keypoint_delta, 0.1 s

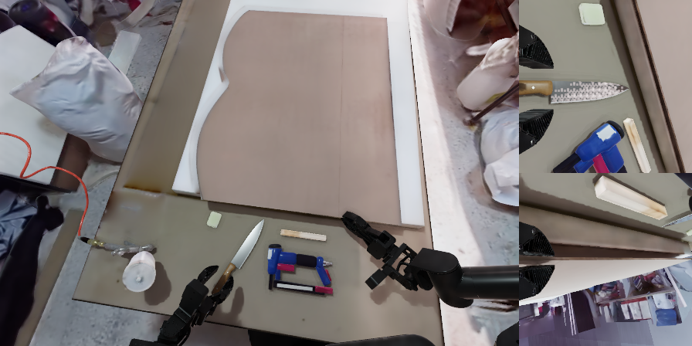R 254 868 188, -66 19 72, 4 -96 29, 10. L -156 854 5, 37 73 57, 83 1 -55, 48. Camera 948, -4 92 38, 100 5 0

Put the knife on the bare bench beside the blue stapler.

R500506493501492502500512496 L499501500503499499495499504
